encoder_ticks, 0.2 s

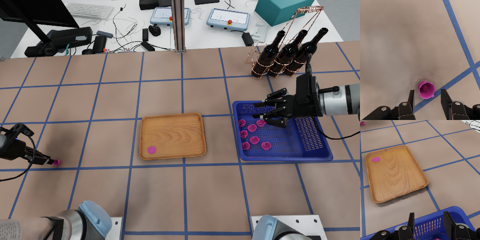R joints 59 -97 127 -110 -43 -107, 472 -274 203, 25 69 -68, 94 -34 0, 43. L joints -37 -100 -122 -64 87 82, 347 595 49, -14 -25 -96, -46 -84 29, 39. Camera 225 -13 697, 41 3 -91, -2 -100 -5
2714,944,3495,800,1555,827,43,1630,910,659,1320,3036,2977,39

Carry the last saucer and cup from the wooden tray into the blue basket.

2721,934,3491,806,1556,837,44,1634,918,664,1310,3032,2978,39
